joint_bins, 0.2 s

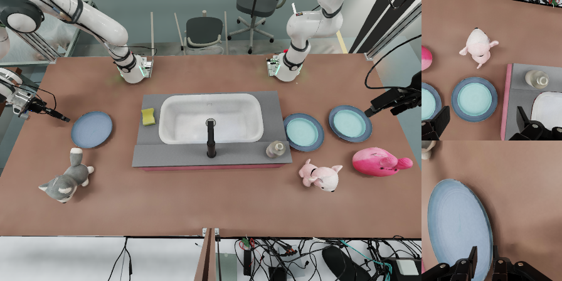R joints -33 33 -25 -114 46 107 -65, 371 -865 64, 23 59 -78, -28 -72 -63, 24. L joints -1 1 2 -87 -4 93 -5, 583 523 492, 9 -8 -99, 11 -99 9, 89. Camera 826 24 937, -34 -2 -94, 0 100 -2

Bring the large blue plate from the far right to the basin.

130 130 130 126 130 132 127 70 128 128 128 128 128 128 128 255
